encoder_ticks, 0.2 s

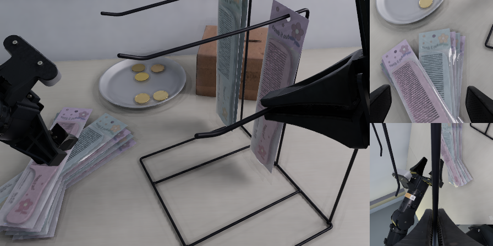R joints 7 51 -38 60 48 29, 197 -105 283, 43 78 -46, -43 -27 -86, 4. L joints -22 86 -41 7 10 18, 346 179 123, 61 -19 -77, -61 -74 -30, 73. Camera 5 -34 450, 72 3 -69, 0 -100 -4
2129,2624,1616,2736,2595,2375,4,1801,3031,1582,2131,2165,2256,73

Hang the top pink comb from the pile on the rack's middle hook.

2129,2624,1616,2736,2595,2375,0,1829,3053,1520,2067,2302,2346,74
